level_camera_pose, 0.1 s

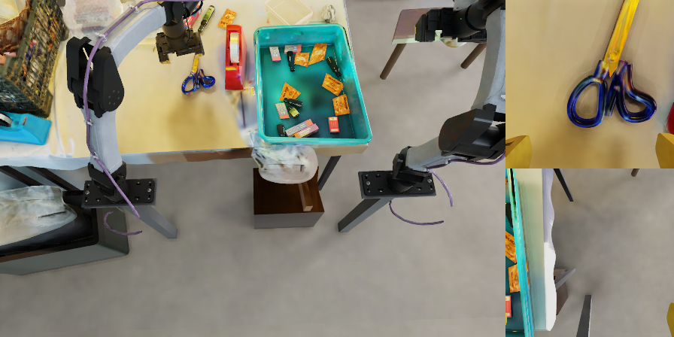R 445 687 592, -4 90 44, 100 3 1, 93. L -212 851 661, -4 99 15, 97 0 24, 70. Camera 979, -1 94 35, 100 1 0
R611672398496590544600503501093 L447713415496599515597500524070

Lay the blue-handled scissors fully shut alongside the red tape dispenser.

done
